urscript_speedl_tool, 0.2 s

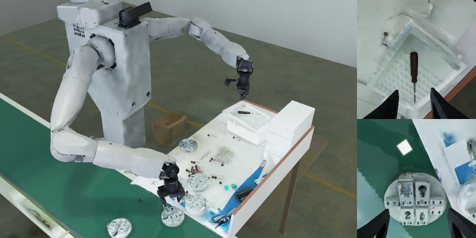R -33 1284 1206, 0 100 0, 92 0 40, 67. L 361 1117 1855, 0 100 1, 13 -1 99, 37. Camera 1348, 0 56 83, 100 0 0

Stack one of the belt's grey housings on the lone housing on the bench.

speedl(in_tool([0.001, -0.001, 0.003, 0.00, 0.00, 0.00]), a=5) # right
rq_move(66) # right
speedl(in_tool([0.000, 0.000, 0.000, 0.00, 0.00, 0.00]), a=5) # left
rq_move(149) # left
